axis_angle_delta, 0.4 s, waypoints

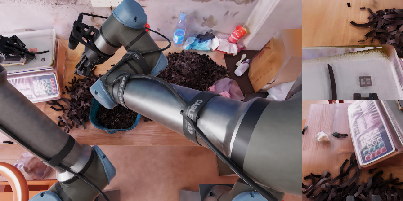R 446 256 242, -1 70 -71, 100 0 -1, 21. L 599 539 133, 5 -70 -71, -100 -7 0, 12. Camera 75 1 750, 44 -1 -90, 0 -100 1

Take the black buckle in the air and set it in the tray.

right position: 0.0 -0.1 0.1; rotation: 0.72 0.00 0.69 0.1; gripper: 2.2
left position: 0.0 -0.1 -0.5; rotation: -0.55 0.52 0.65 0.2; gripper: 0.0
